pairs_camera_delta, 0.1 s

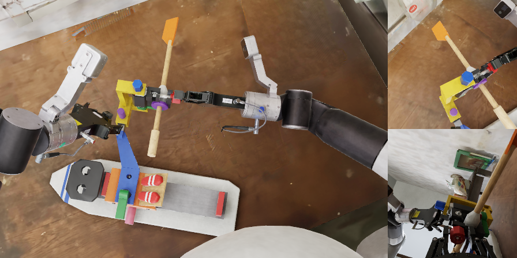R -27 -70 868, -99 -12 -9, -9 2 100, 32. L -177 -24 829, 34 -17 93, 82 54 -20, 0. Camera 979, 0 -28 -96

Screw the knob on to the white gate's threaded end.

R: position x=+0 y=+2 z=-3 rotation rx=+9.5 ry=+0.3 rz=+0.4 grip=+1 | L: position x=+0 y=+0 z=+0
